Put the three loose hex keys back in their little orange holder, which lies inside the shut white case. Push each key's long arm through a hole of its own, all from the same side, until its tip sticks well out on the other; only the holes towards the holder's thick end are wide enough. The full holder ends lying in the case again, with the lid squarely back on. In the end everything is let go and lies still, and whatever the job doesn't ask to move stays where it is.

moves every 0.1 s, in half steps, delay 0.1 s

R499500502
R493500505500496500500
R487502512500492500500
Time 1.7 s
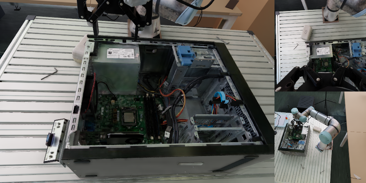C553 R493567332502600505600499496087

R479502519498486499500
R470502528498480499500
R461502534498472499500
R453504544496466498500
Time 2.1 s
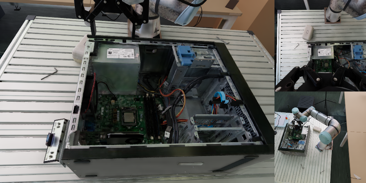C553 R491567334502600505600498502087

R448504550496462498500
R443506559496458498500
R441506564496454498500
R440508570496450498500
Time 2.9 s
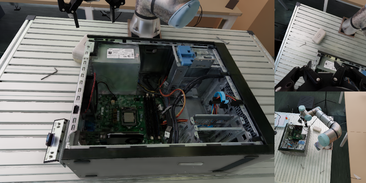C553 R478569349502600503592497538087

R448514586496442500500
R452516586496442500500
R458516584497442501500
R461518581497442501500
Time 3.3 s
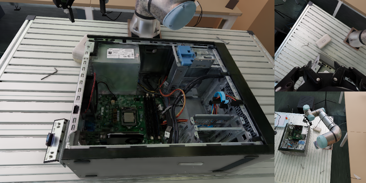C553 R471571359502600501580498559087

R465518579497444501500
R469518574497448501500
R474516570499450502500
R478516565499454502500
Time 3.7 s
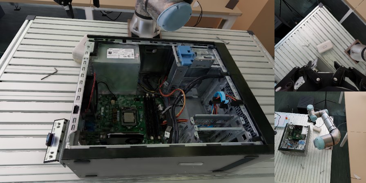C553 R467573370501600500562499578087

R482514558499458502500
R485512553499464502500
R487512543499470502500
R491508536499476502500
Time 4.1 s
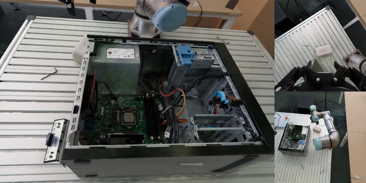C553 R465575376501600500549500587087

R495506524499484502500
R496504516500490500500
R498502508
R498500504
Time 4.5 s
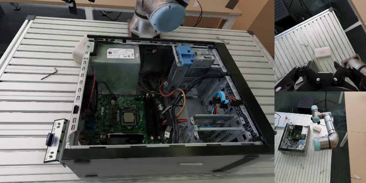C553 R464576379500600500542500591087

hold
hold
hold
R499500502500498500500
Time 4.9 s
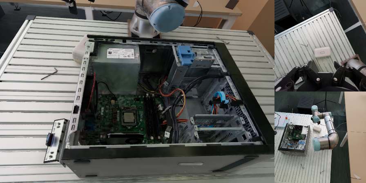C553 R464576380500600500542500591087

R497504501500494500500
R497508501500486500500
R496514500500478500500
R496522500500468500500
R494528499500458500500
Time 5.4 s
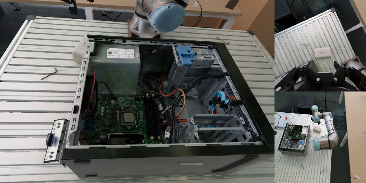C553 R464576380500600500537500593087

R493532501500450500500
R493538501500442500500
R492542503500434500500
R492546503500428500500
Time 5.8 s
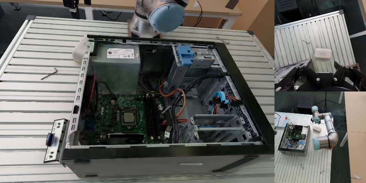C553 R463580380500600500518500598087

R494548504498422499500
R494552504498418499500
R494552504498414499500
R496554504500412500500
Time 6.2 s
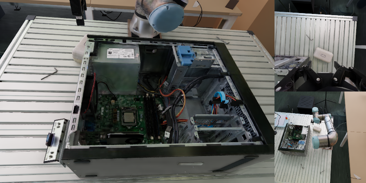C553 R462585380500600500486500599087

R496554504500412500500
R497554505500412500500
R499554506500412500500
R499552506500414500500
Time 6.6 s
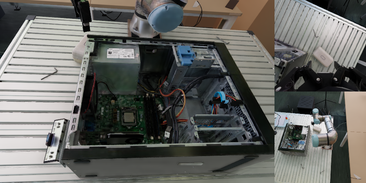C553 R461592381501600500451500587087

R501550507500416500500
R502548505500420500500
R504544506500424500500
R504542506500430500500
